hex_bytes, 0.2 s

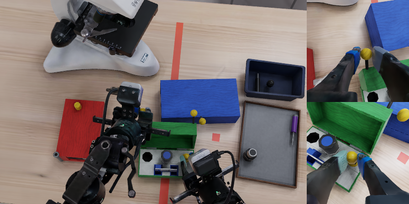R 77 839 179, -40 55 73, 88 1 47, 15. L -24 794 277, 26 71 66, 96 -15 -23, 15. Camera 890, 0 94 35, 100 0 0

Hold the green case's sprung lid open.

7E080B818800800800FFF800800800800800800FFF
